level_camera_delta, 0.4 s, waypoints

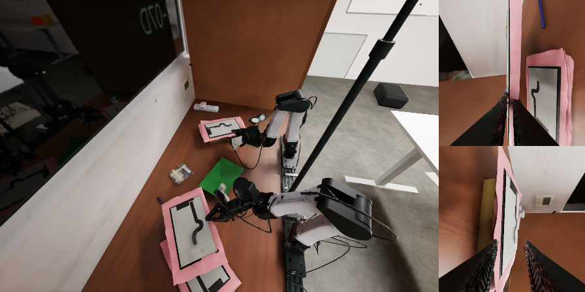R 87 733 794, -67 28 68, -13 -96 27, 40. L -40 678 254, -91 32 -27, 30 95 12, 6. Camera 835, 0 73 69, 100 0 0

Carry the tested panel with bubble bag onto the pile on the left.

R496502494501506502501 L510558427500466500494
